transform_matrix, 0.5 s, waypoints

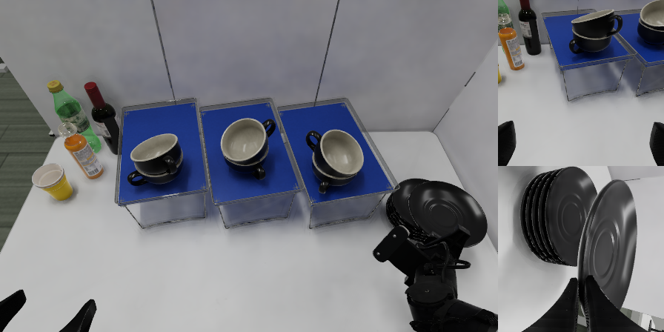R 265 -348 157, 72 -48 -51, 33 -40 85, 4. L 115 281 272, 89 -13 -44, -13 -99 4, 101. Camera 1 8 732, 61 0 -79, 0 -100 0
right matrix: 0.613 0.332 0.716 0.265 0.779 -0.402 -0.481 -0.348 0.128 0.853 -0.506 0.157; gripper: 0.004
left matrix: 0.439 -0.125 0.890 0.115 -0.018 -0.991 -0.131 0.281 0.898 0.041 -0.438 0.272; gripper: 0.101

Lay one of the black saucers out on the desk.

right matrix: 0.414 0.458 0.787 0.212 0.885 -0.404 -0.231 -0.291 0.212 0.792 -0.573 0.163; gripper: 0.000
